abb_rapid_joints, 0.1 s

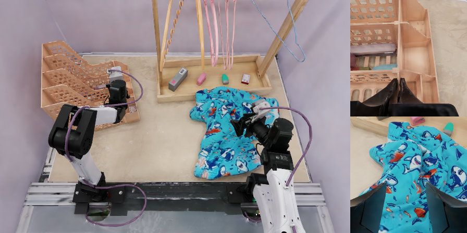R joints -9 32 22 -7 -34 -9, 255 -249 184, 86 44 -25, 46 -89 0, 55. L joints -14 103 46 33 -28 -10, 461 269 92, 90 26 -35, 27 -96 -3, 2. Camera -159 6 953, 48 0 -88, 0 -100 0
T_ROB_R: MoveAbsJ [-8.6,31.8,21.5,-7.5,-34.5,-9.5], vmax, fine, tool0;
T_ROB_R: g_MoveTo 55.2;
T_ROB_L: MoveAbsJ [-14.0,102.7,45.9,33.5,-28.0,-9.6], vmax, fine, tool0;
T_ROB_L: g_MoveTo 2.1;

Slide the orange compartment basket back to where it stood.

T_ROB_R: g_MoveTo 55.7;
T_ROB_L: MoveAbsJ [-13.4,105.0,49.4,31.7,-25.4,-10.3], vmax, fine, tool0;
T_ROB_L: g_MoveTo 0.0;
